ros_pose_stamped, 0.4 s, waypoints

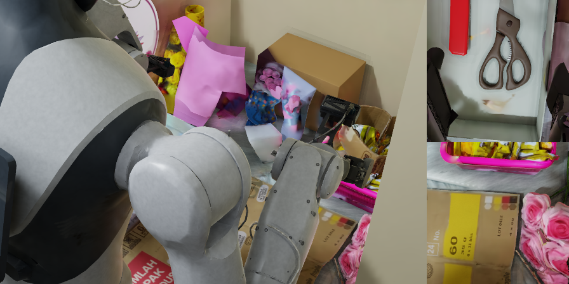R 459 -242 260, 81 12 -58, 14 -99 -1, 120. L 413 240 156, 36 10 -93, 2 -99 -10, 72. Camera -407 -591 1096, 60 46 -66, 61 -79 0
right_pose: {position: {x: 0.4586, y: -0.2420, z: 0.2596}, orientation: {x: -0.887, y: -0.061, z: -0.456, w: 0.035}}
right_gripper: {position: 0.1198}
left_pose: {position: {x: 0.4128, y: 0.2396, z: 0.1561}, orientation: {x: -0.981, y: -0.002, z: -0.185, w: 0.052}}
left_gripper: {position: 0.0722}

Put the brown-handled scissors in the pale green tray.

right_pose: {position: {x: 0.4585, y: -0.2420, z: 0.2596}, orientation: {x: -0.887, y: -0.061, z: -0.456, w: 0.035}}
left_pose: {position: {x: 0.4434, y: 0.2455, z: 0.1860}, orientation: {x: -0.953, y: 0.010, z: -0.297, w: 0.057}}
left_gripper: {position: 0.1003}
